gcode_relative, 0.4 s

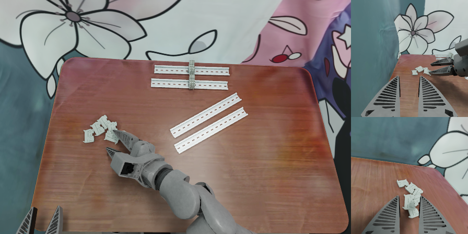R 484 102 59, 57 60 -57, 82 -44 36, 51. L 301 247 156, 93 -7 -35, -8 -100 0, 50. Camera 325 -40 724, 31 -9 -95, -12 -99 5

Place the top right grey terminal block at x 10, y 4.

T1 G91 G1 X1.4 Y5.3 Z-7.1 A0.0 B0.0 C0.0 S50.7
T2 G91 G1 X0.2 Y-0.2 Z0.0 A-0.1 B0.0 C-0.1 S51.3
